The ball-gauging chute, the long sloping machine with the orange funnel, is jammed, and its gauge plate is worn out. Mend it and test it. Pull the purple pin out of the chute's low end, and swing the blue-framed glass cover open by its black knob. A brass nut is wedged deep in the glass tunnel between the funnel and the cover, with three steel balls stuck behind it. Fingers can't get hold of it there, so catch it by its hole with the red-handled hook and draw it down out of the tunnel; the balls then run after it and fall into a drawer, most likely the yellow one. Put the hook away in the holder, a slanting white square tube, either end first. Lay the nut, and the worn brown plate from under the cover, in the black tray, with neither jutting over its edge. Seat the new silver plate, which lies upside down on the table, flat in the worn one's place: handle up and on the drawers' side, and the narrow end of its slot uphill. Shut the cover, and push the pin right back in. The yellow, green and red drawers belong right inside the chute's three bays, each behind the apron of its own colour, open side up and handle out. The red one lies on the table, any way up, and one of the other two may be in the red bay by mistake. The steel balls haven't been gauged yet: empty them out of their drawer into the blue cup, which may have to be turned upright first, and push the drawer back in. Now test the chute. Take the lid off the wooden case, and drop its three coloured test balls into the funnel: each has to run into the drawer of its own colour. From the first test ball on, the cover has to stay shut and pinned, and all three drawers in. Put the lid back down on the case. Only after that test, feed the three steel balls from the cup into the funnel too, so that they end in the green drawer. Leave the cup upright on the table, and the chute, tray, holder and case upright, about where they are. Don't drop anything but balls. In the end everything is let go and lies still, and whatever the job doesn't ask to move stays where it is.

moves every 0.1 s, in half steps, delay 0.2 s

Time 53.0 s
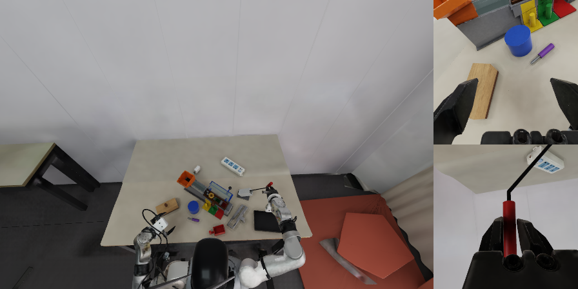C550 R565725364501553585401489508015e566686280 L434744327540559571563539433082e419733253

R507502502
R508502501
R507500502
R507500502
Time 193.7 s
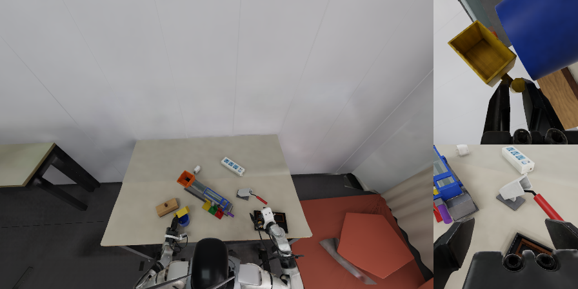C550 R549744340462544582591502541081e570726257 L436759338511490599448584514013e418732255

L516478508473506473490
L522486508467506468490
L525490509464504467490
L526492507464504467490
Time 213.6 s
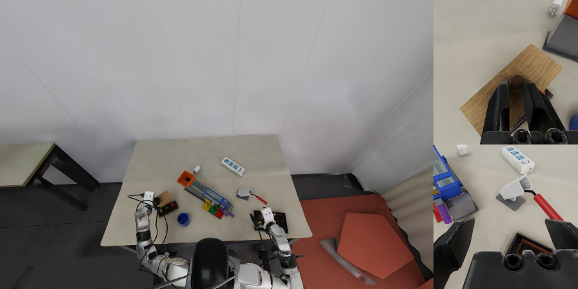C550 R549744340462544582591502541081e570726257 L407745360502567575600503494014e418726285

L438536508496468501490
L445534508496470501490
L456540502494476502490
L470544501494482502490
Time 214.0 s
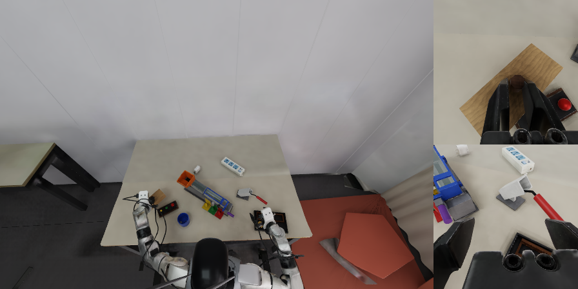C550 R549744340462544582591502541081e570726257 L396750362488567573599503514014e420726288

L473540501497484502490
L477530500497486502490
L486518501497492502490
L494516502
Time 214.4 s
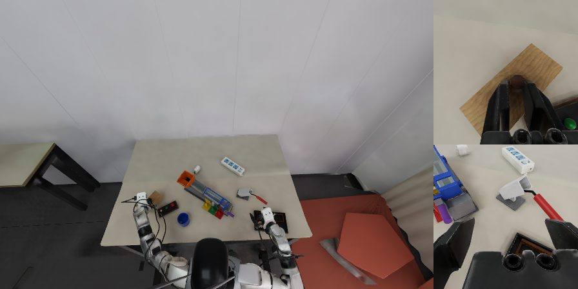C550 R549744340462544582591502541081e570726257 L392757362481569570597503524014e421727290

L498518501
L500520503
L501520502
L503522500
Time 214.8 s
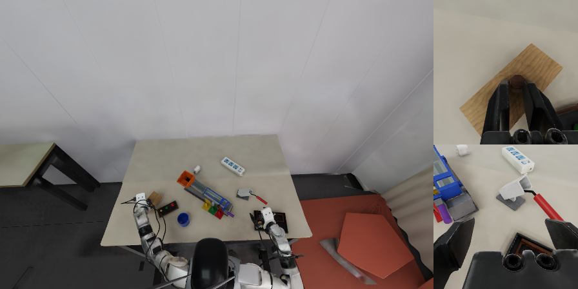C550 R549744340462544582591502541081e570726257 L390759362480569569597502526014e422727290

L504516502
L503516500
L503514500
L503512500
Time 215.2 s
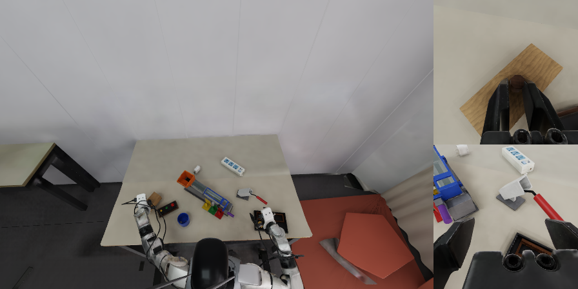C550 R549744340462544582591502541081e570726257 L390761362479569569596503526014e422728291

L503508500
L503506500
L506504501
L506504501498500504516
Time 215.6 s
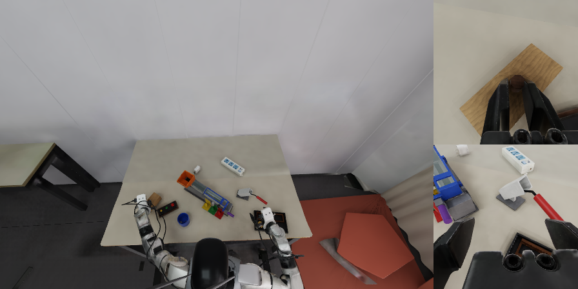C550 R549744340462544582591502541081e570726257 L390762362479569569596503527014e422728291

L504502502498500504516
L504502502498500501513
hold
hold
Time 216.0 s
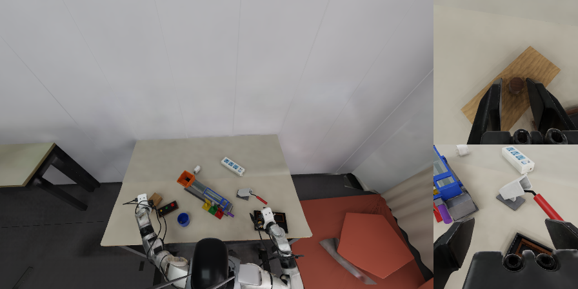C550 R549744340462544582591502541081e570726257 L391762362479569569597504526028e422728291

hold
hold
hold
hold
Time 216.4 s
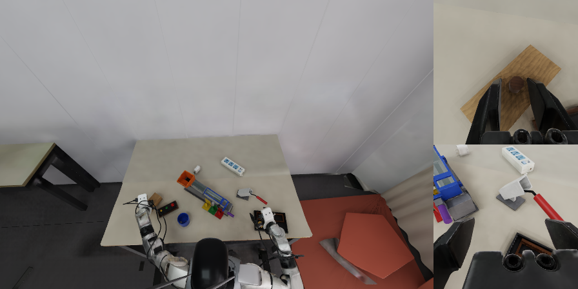C550 R549744340462544582591502541081e570726257 L390763362479570568597504526028e422729290

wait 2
L502488493
L503478485
L511468476502502499500
L517462474504504499500
L537468466507512499500
L552474462510516500500
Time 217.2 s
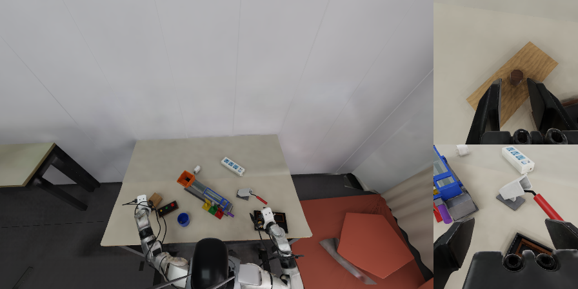C550 R549744340462544582591502541081e570726257 L392760358479570568597506525028e421731286

L558488464512518499500
L555498472512516496500
L540504476510514497500
L531504481509510498500
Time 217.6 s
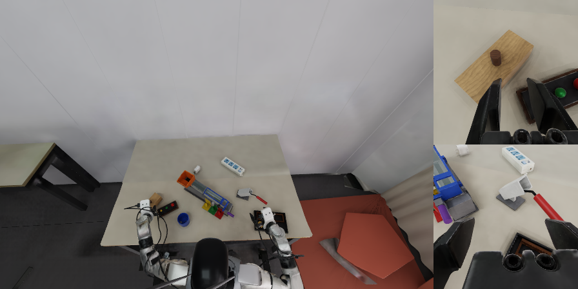C550 R549744340462544582591502541081e570726257 L401759351486568572599505515028e421736277

L519500488507508499500
L515502490506506501500
L510504490
L510508490504504499500
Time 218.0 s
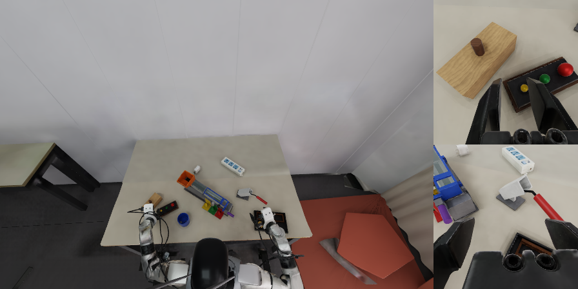C550 R549744340462544582591502541081e570726257 L405760348489566574599505510028e422739272

L508506491
L508508491
L508508491504502499500
L505506491
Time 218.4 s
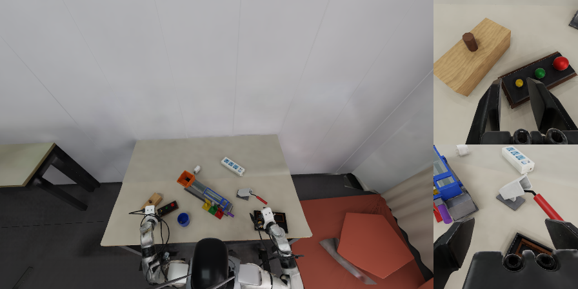C550 R549744340462544582591502541081e570726257 L408762347491565575600504508028e422740270

L499502493
L498500497
L495500497
L495502497
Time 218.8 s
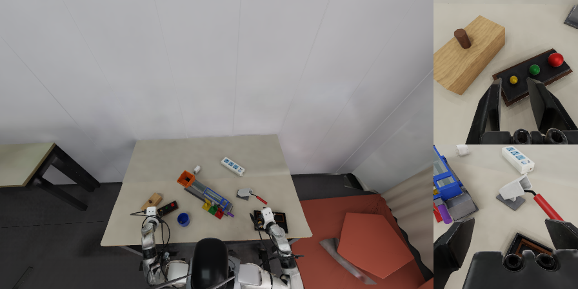C550 R549744340462544582591502541081e570726257 L409763347492564576600504507028e423741269

L496502495
L496502495
L496500495
L496498498
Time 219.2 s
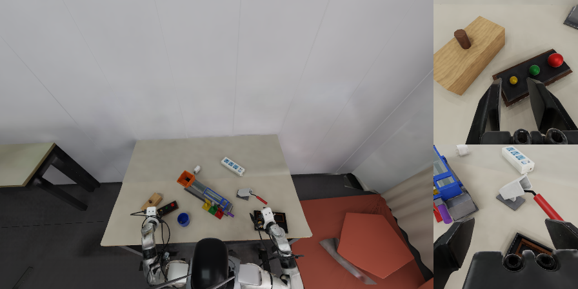C550 R549744340462544582591502541081e570726257 L409763346492564576600504507028e423741269

hold
hold
hold
L501512504
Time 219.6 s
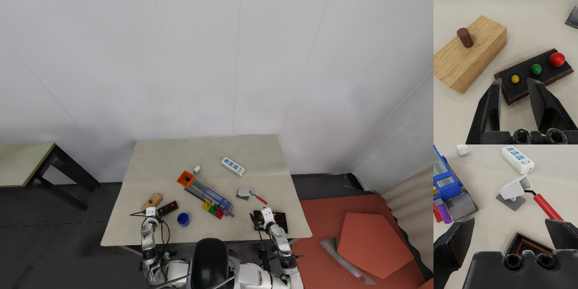C550 R549744340462544582591502541081e570726257 L408763346492564577600504508028e423741268

L502520509500502500500
L503526510
L503520508
L503514508
L503514510
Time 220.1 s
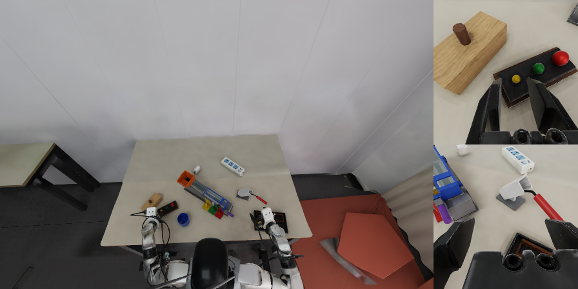C550 R549744340462544582591502541081e570726257 L408766347492564577600503507028e424742269

L504516512
L503516510
L505514509
L502510509
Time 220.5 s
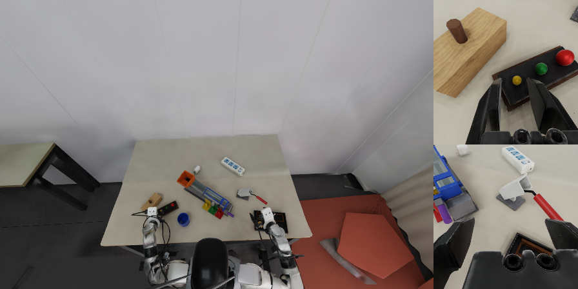C550 R549744340462544582591502541081e570726257 L408768349492564577600503507028e424742270

L505508506
L504504505
L505502503
L502502503
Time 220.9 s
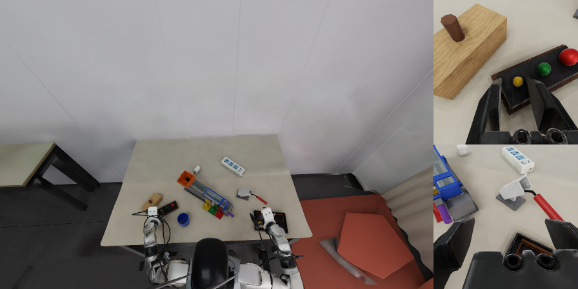C550 R549744340462544582591502541081e570726257 L408769349492564577600503507028e425742271

hold
hold
hold
L503500500500500500478
L503500500500500500478
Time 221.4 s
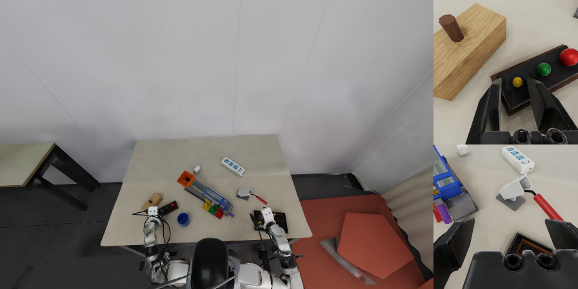C550 R549744340462544582591502541081e570726257 L409769350492564577600504507028e425743271

L501500502500500500488
L500498500
hold
hold
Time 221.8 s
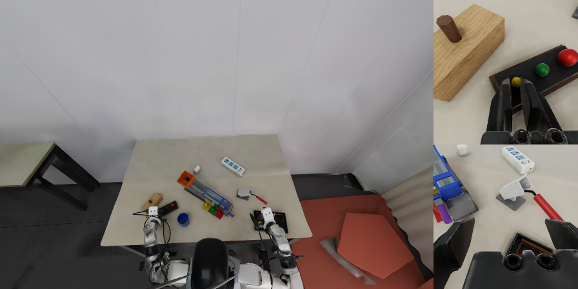C550 R549744340462544582591502541081e570726257 L409769350493564577600503506010e425743271

L499500498500500500504
hold
hold
hold
L505476506500502500500
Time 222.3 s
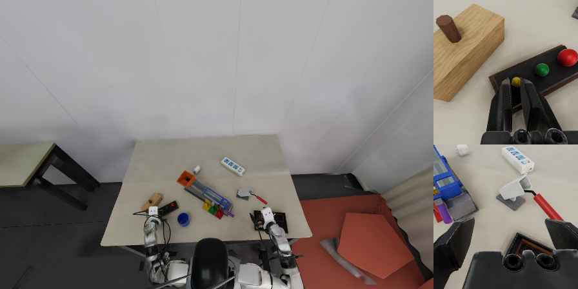C550 R549744340462544582591502541081e570726257 L409770350493564577600504507010e425742271

L510452513502504499500
L526426530508508497500
L542414543512512493500
L552410553514516492500
L556412555514518492500
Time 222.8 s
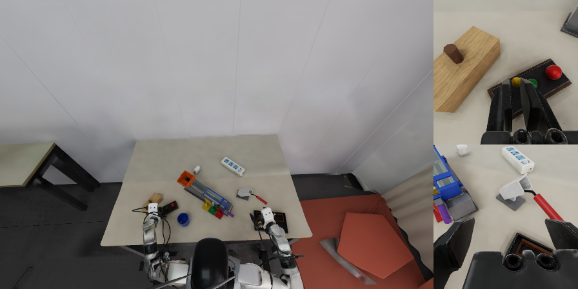C550 R549744340462544582591502541081e570726257 L413758355497561579600503502010e423739276

L564420559514522492500
L567426559514522492500
L572434563514524492500
L576438565515526493500
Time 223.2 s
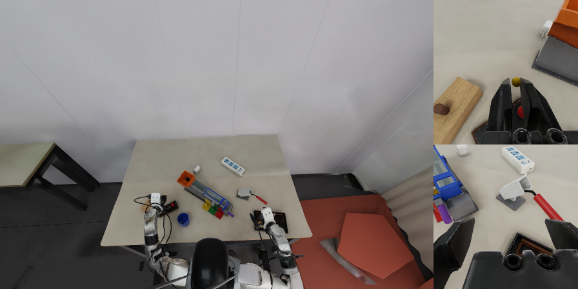C550 R549744340462544582591502541081e570726257 L422741365508551586600500491010e424735285

L574454562513526495500
L569468555515524496500
L562478550513520497500
L561482549514520499500
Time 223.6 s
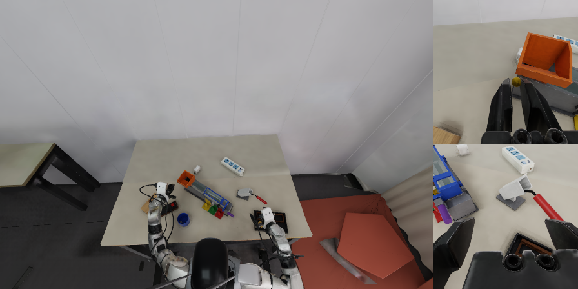C550 R549744340462544582591502541081e570726257 L435731376523542588597497476010e427730295

L557488544514518499500
L551496536513516500500
L543496529511514501500
L534492524508512501500
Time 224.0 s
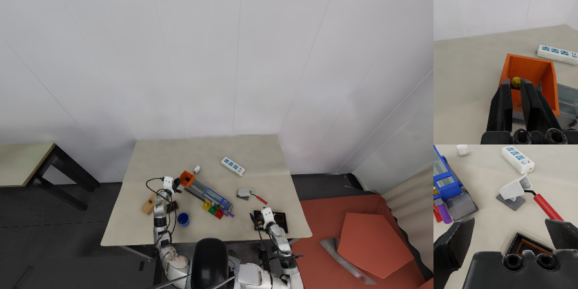C550 R549744340462544582591502541081e570726257 L444729383532535588594498466010e431728300

L532494521508510501500
L528496516507510499500
L527496515507508499500
L524492514507508499500
